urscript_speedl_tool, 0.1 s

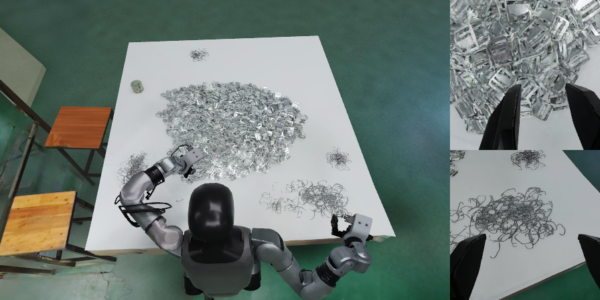R 420 871 210, 24 58 78, 95 4 -32, 82. L -143 955 453, 26 89 37, 58 16 -80, 38. Camera 1038, 0 87 49, 100 0 0

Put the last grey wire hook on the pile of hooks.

speedl(in_tool([0.000, 0.000, 0.000, 0.00, 0.00, 0.00]), a=5) # right
rq_move(0) # right
speedl(in_tool([-0.217, 0.148, -0.044, -0.49, -0.26, 0.34]), a=5) # left
rq_move(153) # left
